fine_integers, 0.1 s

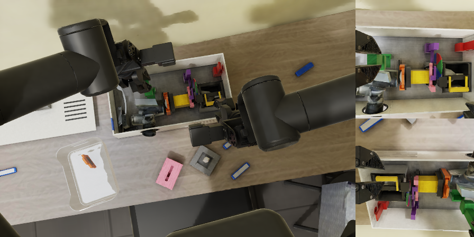R 359 -109 131, 40 11 -91, 91 1 41, 22. L 457 85 145, -1 -22 -98, -100 0 1, 20. Camera 202 34 990, 16 -3 -99, -16 -99 0
35916,-10911,13065,19973,20614,5389,2155,45735,8492,14493,21057,-21032,2231,1987

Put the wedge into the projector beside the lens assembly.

35930,-10918,13073,19968,20619,5396,2064,45710,8410,13870,21090,-21000,2221,0
